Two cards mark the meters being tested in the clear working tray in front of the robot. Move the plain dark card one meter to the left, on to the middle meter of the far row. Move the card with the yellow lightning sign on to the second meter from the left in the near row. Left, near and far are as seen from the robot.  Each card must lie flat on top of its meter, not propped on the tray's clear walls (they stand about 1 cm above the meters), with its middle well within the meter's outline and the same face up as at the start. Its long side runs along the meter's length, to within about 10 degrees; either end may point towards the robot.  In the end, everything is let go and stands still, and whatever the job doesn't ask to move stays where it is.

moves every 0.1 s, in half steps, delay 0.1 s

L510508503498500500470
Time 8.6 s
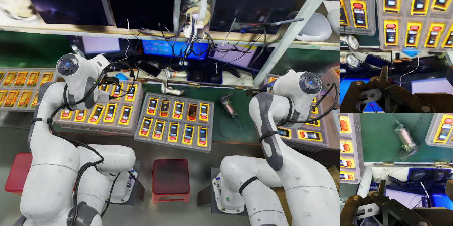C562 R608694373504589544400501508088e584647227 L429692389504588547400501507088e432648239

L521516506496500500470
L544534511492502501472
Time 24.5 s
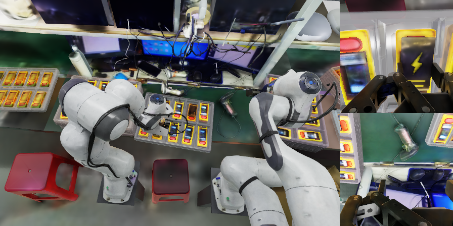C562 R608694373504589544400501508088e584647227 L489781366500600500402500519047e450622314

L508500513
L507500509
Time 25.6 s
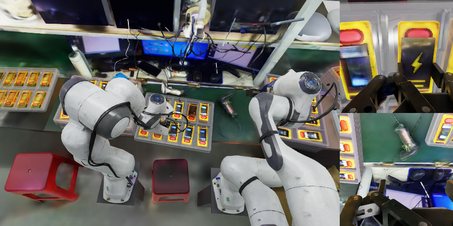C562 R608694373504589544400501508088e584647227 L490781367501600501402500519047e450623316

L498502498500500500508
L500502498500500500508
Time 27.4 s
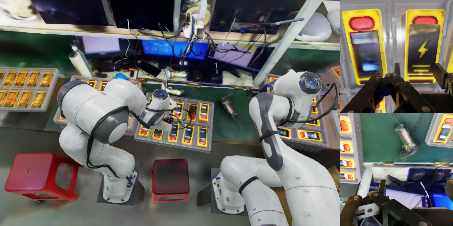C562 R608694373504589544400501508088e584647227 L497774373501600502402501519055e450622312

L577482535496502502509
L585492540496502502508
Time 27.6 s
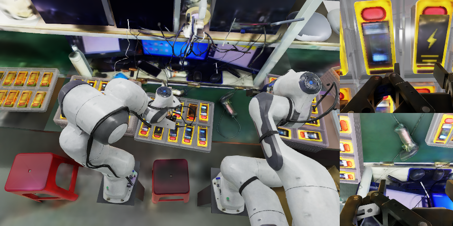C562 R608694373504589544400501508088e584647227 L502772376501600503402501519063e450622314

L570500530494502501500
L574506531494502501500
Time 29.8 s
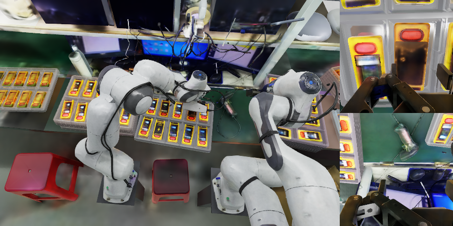C562 R608694373504589544400501508088e584647227 L543775397503600500402503520063e466638342

L509506507
L507502507
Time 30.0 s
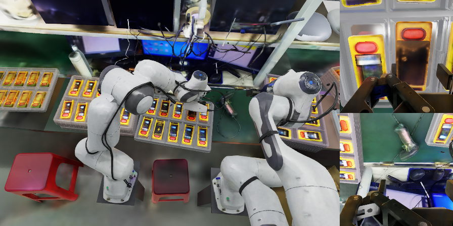C562 R608694373504589544400501508088e584647227 L543776398503600500402503520063e467639343

L505498505
L505494505
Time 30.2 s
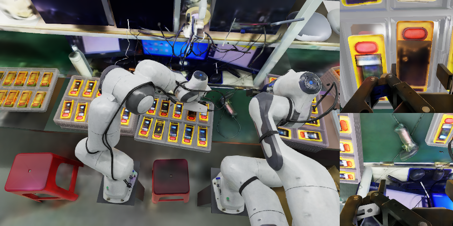C562 R608694373504589544400501508088e584647227 L544777398503600500402503520063e467640343

L504492503
L502492504
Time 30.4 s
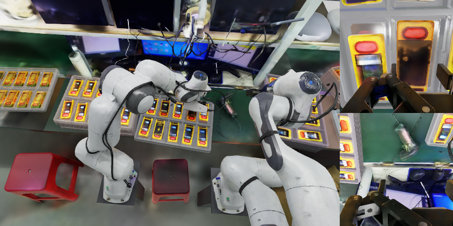C562 R608694373504589544400501508088e584647227 L544776398502600500402502520063e467640343

L502494502
L502496502
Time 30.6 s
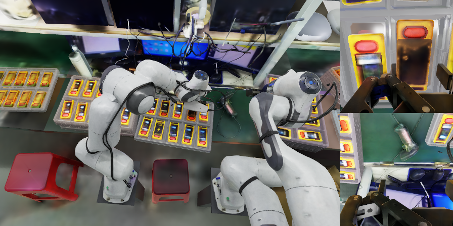C562 R608694373504589544400501508088e584647227 L544776398501600500402501520063e468640343

hold
hold
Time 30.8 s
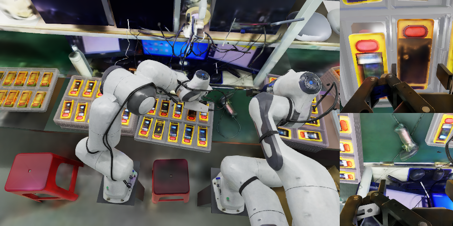C562 R608694373504589544400501508088e584647227 L544776399500600500402500520063e468640343

hold
hold
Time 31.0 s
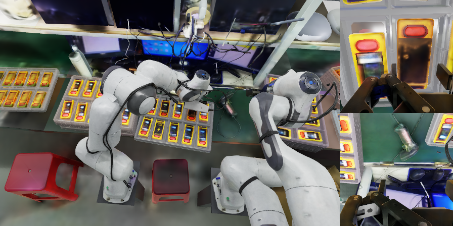C562 R608694373504589544400501508088e584647227 L544776399500600500402500520063e468640343

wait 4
L502506498
L502512496
L502512496
L503516496
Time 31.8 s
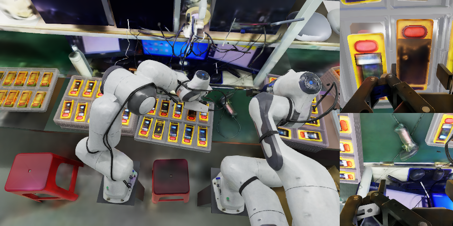C562 R608694373504589544400501508088e584647227 L544777398500600500402500520063e468640343

L504518498
L506516499
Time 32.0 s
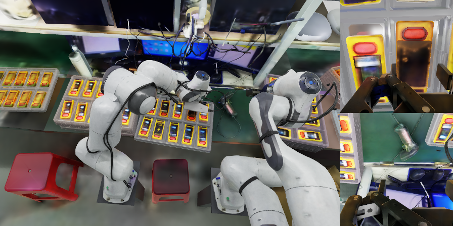C562 R608694373504589544400501508088e584647227 L543778398499600499402500520063e469641344

L506516501
L506518503
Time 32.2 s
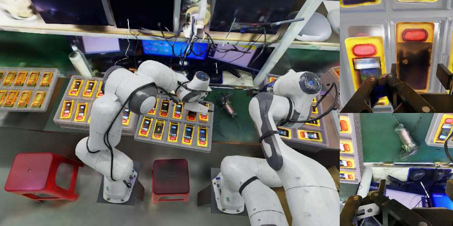C562 R608694373504589544400501508088e584647227 L543779397499600499402500520063e469641344

L506516503
L507514505
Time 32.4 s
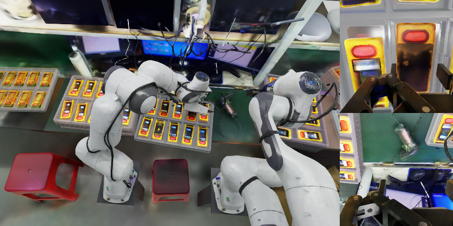C562 R608694373504589544400501508088e584647227 L543780397500600498402500520063e469642345

L507512505
L505508505
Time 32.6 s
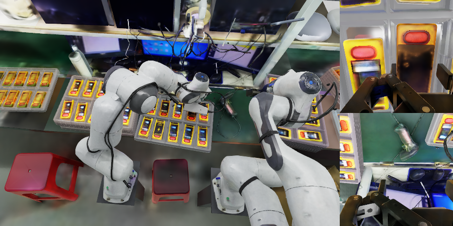C562 R608694373504589544400501508088e584647227 L544781397500600498402500520063e469642345

L505506507
L505504507
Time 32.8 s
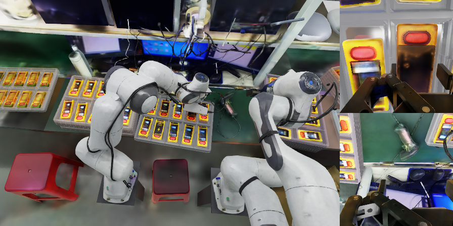C562 R608694373504589544400501508088e584647227 L543781397500600498402500520063e470642345

L505504507
L507502505
L507502505
